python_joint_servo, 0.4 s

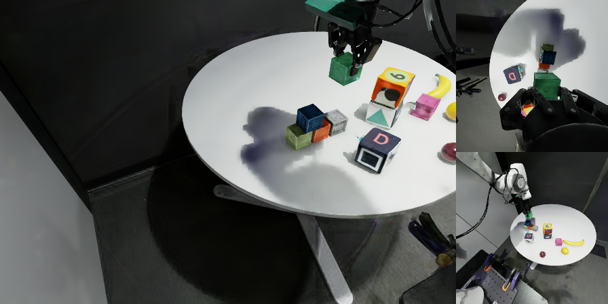R joints 2 31 2 -106 -3 137 92, 639 36 241, -1 -1 -100, 100 7 -1, 49. Camera 149 559 649, 65 -25 -72, -43 -90 -7
arm.servo_j([0.034, 0.536, 0.027, -1.857, -0.048, 2.384, 1.608])
arm.gripper.move(0.049)

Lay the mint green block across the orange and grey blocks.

arm.servo_j([0.032, 0.737, 0.016, -1.721, -0.021, 2.455, 1.661])
arm.gripper.move(0.008)
